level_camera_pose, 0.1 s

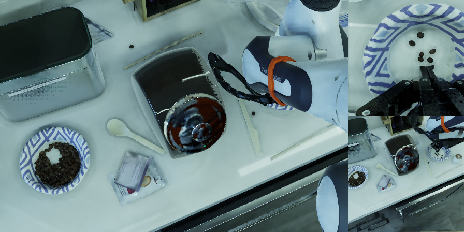R 244 1089 482, 0 100 1, -89 1 -45, 4. Camera 1118, 0 94 33, 100 0 0
R561772370500600501411501455004

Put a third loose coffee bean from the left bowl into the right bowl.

R561773371500600500411500454000
